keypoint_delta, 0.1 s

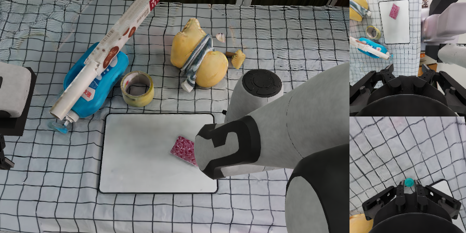R 151 847 321, 0 100 -1, -47 -1 -88, 28. L -273 545 227, 0 100 2, -4 2 -100, 85. Camera 869, 0 90 44, 100 0 0

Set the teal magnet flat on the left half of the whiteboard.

R482471499488500476514500525
